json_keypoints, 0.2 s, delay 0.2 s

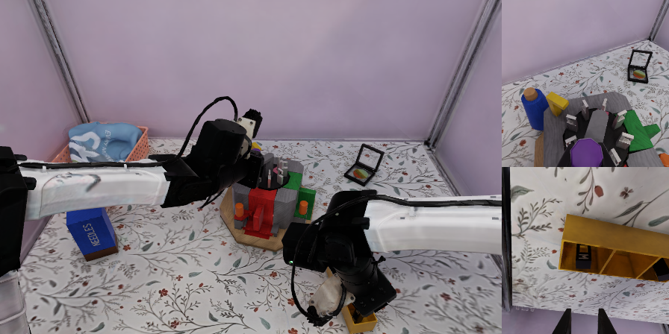R 143 -194 100, 16 -37 -92, 91 41 0, 21. L 397 14 219, 81 -43 -39, -47 -88 0, 21. Camera -171 12 679, 76 2 -65, 2 -100 0
{"right": {"points": [123.5, -149.7, 209.7, 124.0, -202.5, 99.9, 161.8, -185.6, 99.8]}, "left": {"points": [299.5, 66.4, 266.5, 387.1, -3.7, 219.4, 406.4, 32.3, 219.4]}}

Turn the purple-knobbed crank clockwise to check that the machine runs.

{"right": {"points": [123.5, -149.8, 209.9, 124.0, -202.5, 100.1, 161.7, -185.6, 100.0]}, "left": {"points": [315.5, 87.1, 264.6, 405.4, 20.4, 219.0, 420.0, 46.9, 219.1]}}
